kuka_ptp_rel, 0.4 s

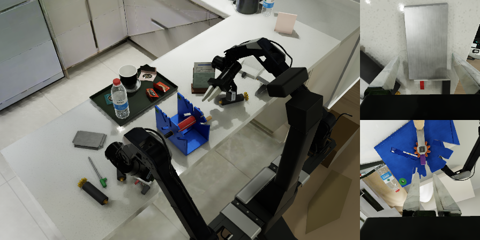R joints 4 149 -112 55 71 114, 428 -132 120, -8 95 -30, -89 7 46, 23. L joints 0 128 -66 17 -26 75, 371 263 33, 12 -45 -89, -97 -25 -1, 95. Camera -235 649 1148, 48 -45 -75, -69 -73 0

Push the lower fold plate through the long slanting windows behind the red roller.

R: GRIP(22.8)
L: PTP_REL {A1 -0.90, A2 1.54, A3 0.68, A4 -2.66, A5 0.18, A6 -1.03}
L: GRIP(95.8)
